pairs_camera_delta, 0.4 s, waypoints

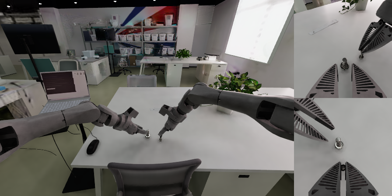R 90 235 786, -39 69 61, 50 -40 77, 13. L -25 213 780, 54 41 74, 66 34 -67, 43. Base. Camera 630, 0 -89 -45

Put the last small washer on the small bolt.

R: position x=-1 y=+14 z=+6 rotation rx=-0.4 ry=+0.6 rz=-1.2 grip=-3 | L: rotation rx=+0.1 ry=+0.0 rz=+0.0 grip=+1 | base forward=+0 left=+0 turn_left=+0.0
